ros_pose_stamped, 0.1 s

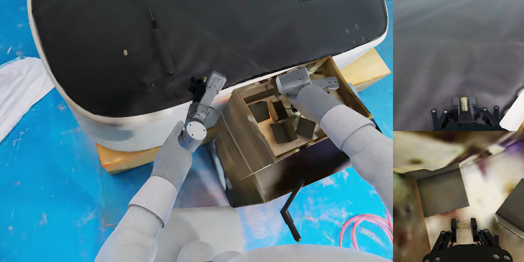R 545 -368 699, 13 -53 -84, -99 -13 -7, 23. L 596 2 773, 91 -29 -28, -34 -93 -14, 17. Camera 154 193 1486, 33 -19 -92, -8 -98 17
right_pose: {position: {x: 0.5447, y: -0.3680, z: 0.6986}, orientation: {x: 0.714, y: -0.639, z: 0.235, w: 0.163}}
right_gripper: {position: 0.0226}
left_pose: {position: {x: 0.5955, y: 0.0016, z: 0.7728}, orientation: {x: 0.780, y: -0.182, z: 0.597, w: 0.050}}
left_gripper: {position: 0.0172}

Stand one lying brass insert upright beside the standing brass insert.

right_pose: {position: {x: 0.5426, y: -0.3683, z: 0.6950}, orientation: {x: 0.714, y: -0.639, z: 0.235, w: 0.163}}
right_gripper: {position: 0.0000}
left_pose: {position: {x: 0.5953, y: 0.0016, z: 0.7698}, orientation: {x: 0.780, y: -0.183, z: 0.597, w: 0.050}}
left_gripper: {position: 0.0000}
